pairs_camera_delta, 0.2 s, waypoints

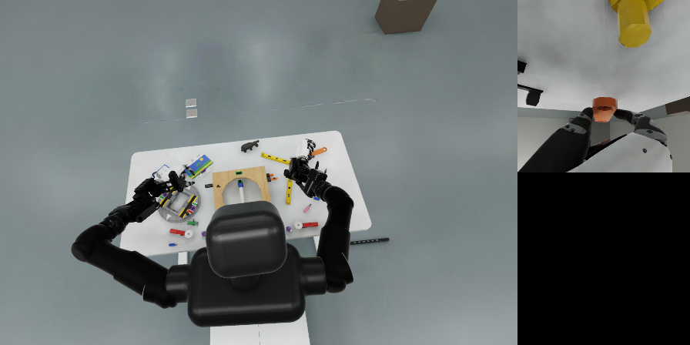R 264 -91 1327, 67 7 74, -42 -78 45, 23, tips -3 143 198, -3 169 212, -19 118 166, -41 123 160, -62 131 156. L -289 27 1185, 70 21 68, -9 -92 38, 30, tips 13 118 202, 14 168 216, 27 115 170, 49 119 164, 70 124 158. Camera 1151, -1 -49 -87

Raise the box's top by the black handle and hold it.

R: position x=+0 y=+0 z=+0 rotation rx=-0.6 ry=+0.1 rz=+0.0 grip=-23 thumb thumb_x=+0 thumb_y=+0 thumb_z=+0 | L: position x=+41 y=+13 z=+10 rotation rx=-3.0 ry=+5.1 rz=-3.5 grip=-1 thumb thumb_x=+0 thumb_y=+1 thumb_z=+0 index index_x=+0 index_y=-1 index_z=+0
